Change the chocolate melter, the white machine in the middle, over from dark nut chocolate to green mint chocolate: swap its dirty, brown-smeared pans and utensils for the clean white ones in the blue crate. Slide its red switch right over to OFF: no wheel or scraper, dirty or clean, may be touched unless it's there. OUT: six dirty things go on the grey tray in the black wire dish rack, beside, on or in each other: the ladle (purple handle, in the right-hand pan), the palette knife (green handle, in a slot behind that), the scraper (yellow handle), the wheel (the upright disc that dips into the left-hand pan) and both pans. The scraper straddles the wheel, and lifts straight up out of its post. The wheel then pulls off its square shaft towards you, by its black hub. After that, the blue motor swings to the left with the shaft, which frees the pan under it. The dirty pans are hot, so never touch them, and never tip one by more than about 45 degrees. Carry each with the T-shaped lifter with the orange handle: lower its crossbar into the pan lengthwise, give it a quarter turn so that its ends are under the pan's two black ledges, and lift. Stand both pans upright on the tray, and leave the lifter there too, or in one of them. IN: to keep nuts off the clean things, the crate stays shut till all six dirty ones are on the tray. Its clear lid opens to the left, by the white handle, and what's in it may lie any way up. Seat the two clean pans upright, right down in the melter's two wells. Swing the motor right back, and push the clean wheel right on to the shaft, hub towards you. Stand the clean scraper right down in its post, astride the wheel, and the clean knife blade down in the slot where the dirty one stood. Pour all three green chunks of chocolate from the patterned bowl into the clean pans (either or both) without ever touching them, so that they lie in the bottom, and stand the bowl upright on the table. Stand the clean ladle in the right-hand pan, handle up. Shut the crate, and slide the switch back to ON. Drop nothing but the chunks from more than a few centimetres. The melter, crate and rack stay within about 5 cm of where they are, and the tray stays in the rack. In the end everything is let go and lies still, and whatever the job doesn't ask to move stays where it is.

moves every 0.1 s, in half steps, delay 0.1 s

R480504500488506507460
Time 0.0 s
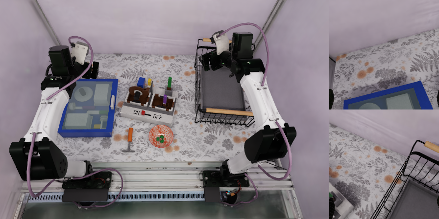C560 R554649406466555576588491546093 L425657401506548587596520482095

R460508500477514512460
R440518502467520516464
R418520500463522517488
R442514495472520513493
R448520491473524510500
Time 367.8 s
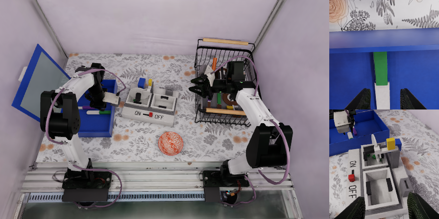C560 R536672381415542532536502593037 L434717377500600498497498400028

L501520504500494503500
L500516503500494503500
L498510501501494502500
L499506498
L499506496
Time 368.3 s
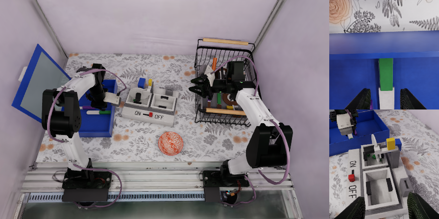C560 R536672381415542532536502593037 L434719378500600499498499400028

L498506494
L498506491
L498504491
L498506491
L498504491
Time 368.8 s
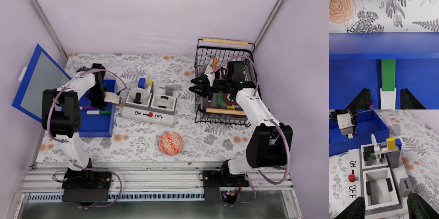C560 R536672381415542532536502593037 L434719378500600500500500400028

L497504492
L498502494
hold
hold
L500496503
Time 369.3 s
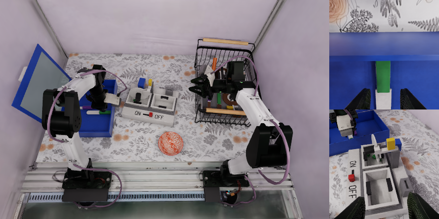C560 R536672381415542532536502593037 L434720377499600498500498400028

L500496503
L500496503
L500496503
L500496503
L500496503
L500496503
L501516504
L502530506
L502534506
L502544499
L502546496
L501546494
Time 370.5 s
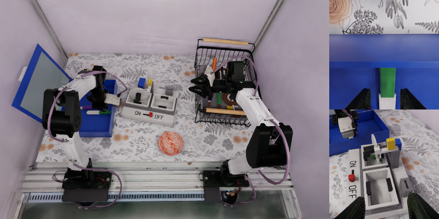C560 R536672381415542532536502593037 L434723378499600500500500400028

L502542496
L500534497
L500532497
L502532496
L501536494
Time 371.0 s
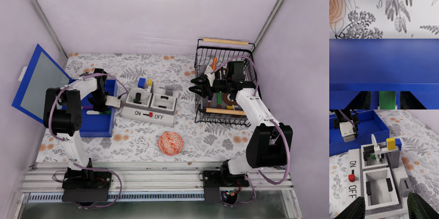C560 R536672381415542532536502593037 L434727378499600501500501400028

L500536493
L501530492
L501522494
L501518494
L501518494
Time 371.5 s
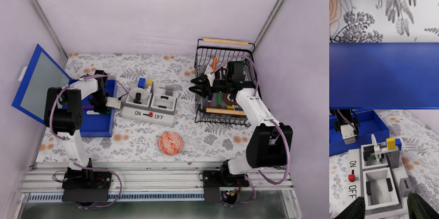C560 R536672381415542532536502593037 L434729378499600501500501400028

L500518493
L501516492
L501510492
L500504497
hold
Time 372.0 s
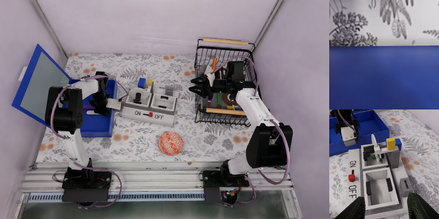C560 R536672381415542532536502593037 L434731377499600499500499400028

hold
hold
L500498500500500500480
L500498500500500500480
L500500500500500500488
L500500500500500500492
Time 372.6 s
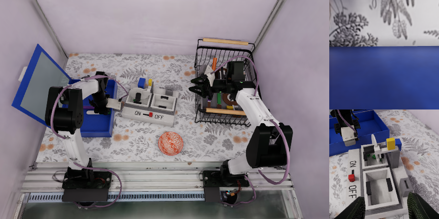C560 R536672381415542532536502593037 L434731377499600499500499400016

L500498500500500500492
L500498500500500500492
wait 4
L501468494497500500490
L500436490496500501490
L499408506500494500490
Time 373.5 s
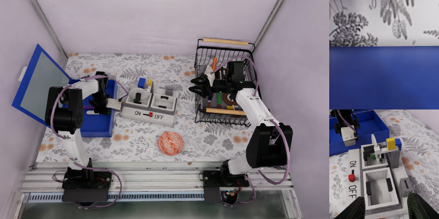C560 R536672381415542532536502593037 L434731376499600496500496400017

L500384530509486498490
L506368562520476497490
L512360581529468496490
L521362586535464494490
L530372585537462493490
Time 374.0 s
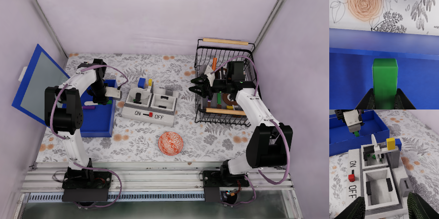C560 R536672381415542532536502593037 L435712388500600507511507401016

L540386582540464490490
L544394584543464488490
L551404587548466487490
L555404596553466484490
L565402601559468482490
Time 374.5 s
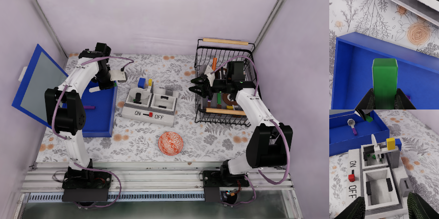C560 R536672381415542532536502593037 L444698401502596526529525408017

L569396603561470478490
L573396600561472475490
L578390599564472473490
L577392592562474469490
L578390586561476468490
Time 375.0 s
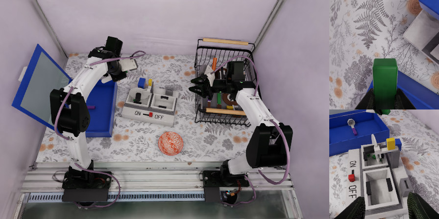C560 R536672381415542532536502593037 L459689413506586550543543421017

L559400573553480471490
L560398568554482468490
L563396563554482468490
L556406553547484470490
L565406544548486467490
